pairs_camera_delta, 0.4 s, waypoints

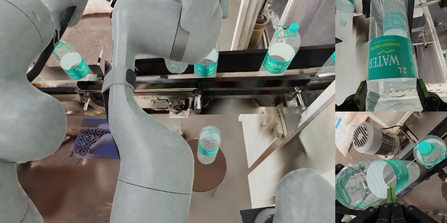R 36 -258 644, -5 -14 99, 72 68 13, 0. L -8 -292 699, 81 37 45, 18 -90 40, 86. Camera 860, -8 -49 -87

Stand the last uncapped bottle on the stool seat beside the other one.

R: position x=-30 y=+38 z=-74 rotation rx=-1.3 ry=-1.3 rz=+2.6 | L: position x=+0 y=+48 z=-110 rotation rx=-2.4 ry=+3.5 rz=+4.2 grip=-39
